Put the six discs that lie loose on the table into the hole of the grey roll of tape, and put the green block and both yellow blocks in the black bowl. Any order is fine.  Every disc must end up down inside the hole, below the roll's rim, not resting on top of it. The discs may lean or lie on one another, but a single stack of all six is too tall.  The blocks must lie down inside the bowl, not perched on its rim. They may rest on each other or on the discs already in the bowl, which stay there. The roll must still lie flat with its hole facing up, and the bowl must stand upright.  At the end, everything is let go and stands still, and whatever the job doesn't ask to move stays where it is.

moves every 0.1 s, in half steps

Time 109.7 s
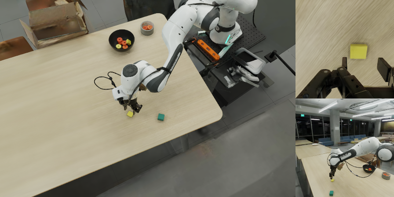C563 R475813391494599488588500453051e562715480

R497500505
R497500505
hold
hold
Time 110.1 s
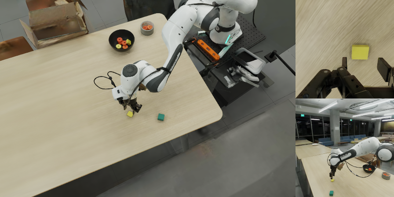C563 R475813392493599488588500453051e562715480

hold
hold
hold
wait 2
R502510502
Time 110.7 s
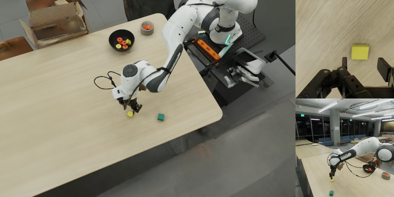C563 R475813392493599488588500453051e562715480

R503520503
R503538503
R502552502
R500552500
